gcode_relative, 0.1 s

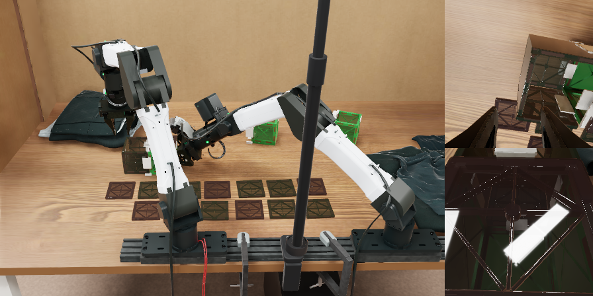R 359 308 45, 1 85 -53, 100 0 1, 77. L 361 447 129, 1 1 -100, 16 -99 -1, 35. Camera -862 171 862, 84 -1 -54, -1 -100 0

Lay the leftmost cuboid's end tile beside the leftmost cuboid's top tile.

T1 G91 G1 X0.0 Y0.0 Z0.0 A0.0 B0.0 C0.0 S68.1
T2 G91 G1 X-0.4 Y-0.4 Z-7.5 A-0.1 B0.1 C-0.9 S35.1
